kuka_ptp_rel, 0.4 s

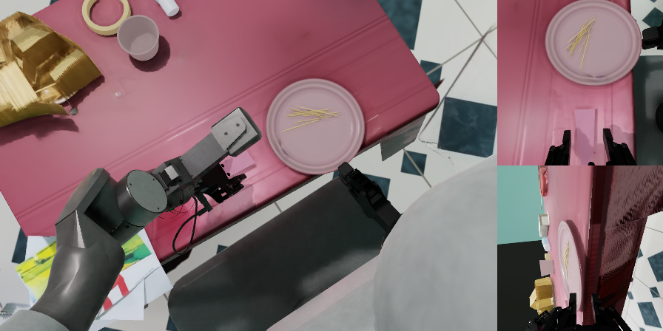R joints -30 7 -28 -54 108 -20 51, 190 -138 10, 94 8 -32, -32 0 -95, 19. L joints -30 33 81 -79 -13 18 -28, 294 11 34, 2 -57 -82, -100 -3 0, 41. Camera 118 89 1017, 16 -10 -98, -54 -84 0

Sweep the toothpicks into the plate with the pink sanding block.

R: PTP_REL {A1 -2.89, A2 2.27, A3 -3.17, A4 -4.01, A5 2.62, A6 -2.58, A7 0.56}
R: GRIP(19.5)
L: PTP_REL {A1 -0.76, A2 3.26, A3 -0.68, A4 -5.00, A5 -0.72, A6 2.19, A7 -0.88}
L: GRIP(41.9)
